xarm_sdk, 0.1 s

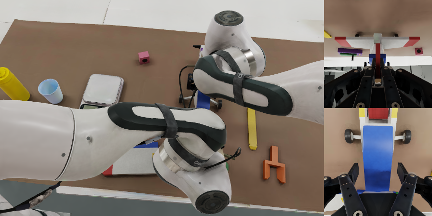R 475 -116 130, 0 0 -100, -6 -100 0, 72. L 348 -107 153, 81 -4 -59, 5 100 1, 9. Camera -4 8 856, 49 3 -87, 9 -100 2
right.set_servo_cartesian([475.0, -116.4, 130.4, -179.9, 0.2, -3.3])
right.set_gripper_position(700)
left.set_servo_cartesian([348.4, -106.7, 153.1, 179.1, 53.8, 176.4])
left.set_gripper_position(91)

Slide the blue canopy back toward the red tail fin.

right.set_servo_cartesian([474.6, -116.8, 143.3, -179.9, 0.1, -3.3])
right.set_gripper_position(696)
left.set_servo_cartesian([348.5, -106.2, 153.1, 179.3, 54.0, 176.4])
left.set_gripper_position(0)
